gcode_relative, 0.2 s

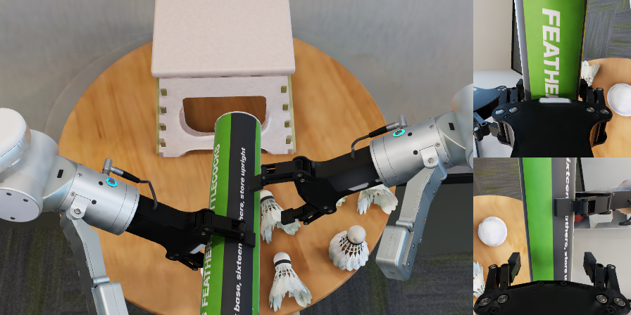R 463 -38 221, -9 84 -54, 19 54 82, 70. L 404 23 198, -12 -82 -56, -14 58 -80, 67. Camera 157 4 859, 50 1 -87, 1 -100 -1

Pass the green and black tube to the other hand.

T1 G91 G1 X-1.7 Y-8.0 Z2.8 A1.5 B1.8 C-3.3 S70.6
T2 G91 G1 X3.7 Y7.3 Z-3.9 A-0.8 B0.0 C3.6 S25.6
